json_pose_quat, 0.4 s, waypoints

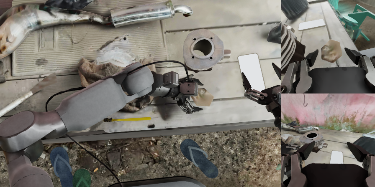R 427 -349 161, 95 22 -24, 23 -97 2, 100. L 377 -196 18, -10 -74 -66, -99 14 0, 84. Camera 163 37 1119, 22 -2 -98, -9 -100 0
{"right": {"position": [0.427, -0.349, 0.161], "rotation": [0.064, -0.781, -0.096, -0.614], "gripper": 0.100}, "left": {"position": [0.377, -0.196, 0.018], "rotation": [0.309, 0.600, -0.687, 0.269], "gripper": 0.084}}

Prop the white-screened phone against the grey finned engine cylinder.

{"left": {"position": [0.380, -0.151, 0.088], "rotation": [0.308, 0.600, -0.688, 0.268]}}
